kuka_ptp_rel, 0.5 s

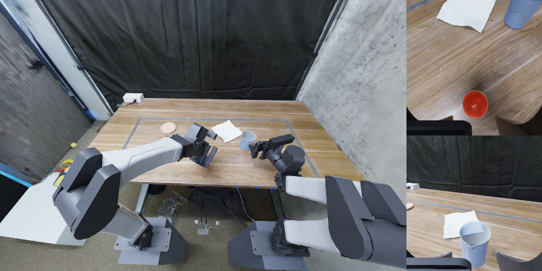R joints -8 80 19 55 -25 -3, 374 -229 108, 95 31 -10, 31 -95 0, 74. L joints -34 89 58 -23 0 0, 300 46 69, 48 -33 -81, -56 -83 0, 73. Camera -57 23 636, 68 2 -73, 3 -100 0

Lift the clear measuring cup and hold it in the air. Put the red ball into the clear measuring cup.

R: PTP_REL {A1 2.47, A2 22.39, A3 3.58, A4 18.24, A5 2.38, A6 0.62}
L: PTP_REL {A1 -0.21, A2 4.14, A3 -0.53, A4 4.57, A5 -0.13, A6 -0.18}
L: GRIP(73.9)
